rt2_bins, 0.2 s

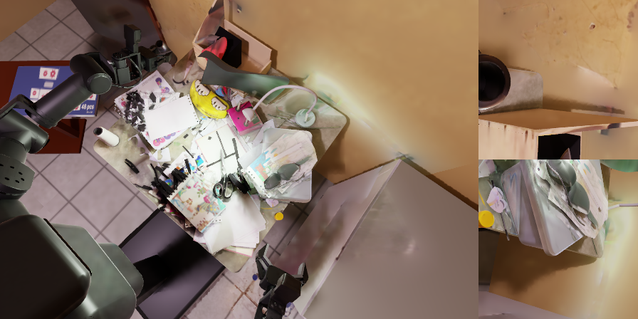R 366 -312 165, 79 26 -55, 31 -95 0, 107. L 585 514 137, 88 13 -45, 15 -99 1, 40. Camera 323 -159 892, 19 19 -96, 70 -71 0

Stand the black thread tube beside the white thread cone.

0 128 128 128 128 128 128 0 125 126 132 129 119 124 255
